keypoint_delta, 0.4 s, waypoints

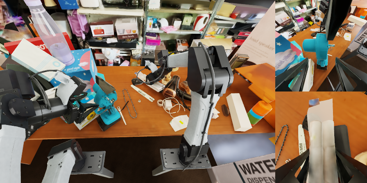R 101 517 537, -38 87 32, 75 9 65, 60. L -167 328 233, 55 53 64, 73 6 -68, 71. Camera 573, 2 76 65, 100 -3 0

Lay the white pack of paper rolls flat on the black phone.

R513480512518490545453478495 L500502497492509501492520489
